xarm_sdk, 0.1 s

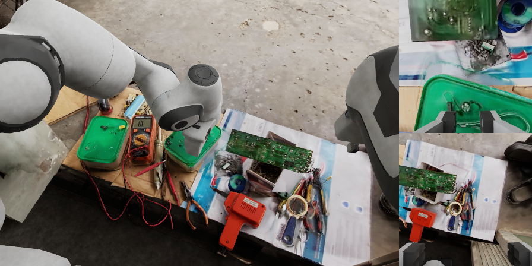R 323 -399 370, -1 3 -100, -3 -100 -3, 78. L 484 -46 108, 10 -2 -100, -96 25 -10, 22. Camera 6 -100 840, 54 8 -83, 15 -99 0
right.set_servo_cartesian([323.3, -399.3, 370.3, -178.5, 0.4, -1.6])
right.set_gripper_position(850)
left.set_servo_cartesian([484.2, -46.0, 108.2, -174.3, 0.2, -104.3])
left.set_gripper_position(244)

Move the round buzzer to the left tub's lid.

right.set_servo_cartesian([323.1, -399.4, 370.4, -178.5, 0.5, -1.6])
left.set_servo_cartesian([489.2, -46.0, 104.8, -174.0, -0.3, -105.2])
left.set_gripper_position(261)
